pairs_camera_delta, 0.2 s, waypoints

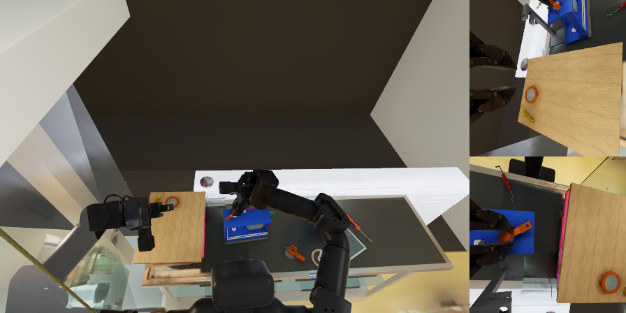R 2 260 1092, -29 69 66, -17 -72 67, 18. L -287 216 978, 13 14 98, -98 16 11, 31. Camera 1179, 2 -68 -73

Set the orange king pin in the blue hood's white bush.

R: position x=+2 y=+1 z=+1 rotation rx=-0.3 ry=+0.2 rz=-0.1 grip=+13 | L: position x=+0 y=+0 z=+14 rotation rx=-3.6 ry=-1.2 rz=-6.6 grip=+1
